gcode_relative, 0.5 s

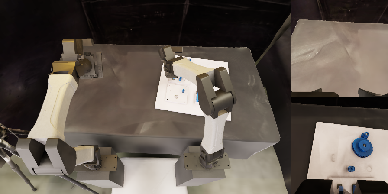R 441 -139 45, 62 -26 -74, -20 -97 17, 7. L 333 248 212, 72 0 -69, 0 -100 0, 73. Camera -145 14 821, 51 0 -86, -1 -100 -1

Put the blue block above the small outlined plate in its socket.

T1 G91 G1 X-0.7 Y-0.9 Z-7.6 A-0.6 B1.2 C-0.1 S0.0
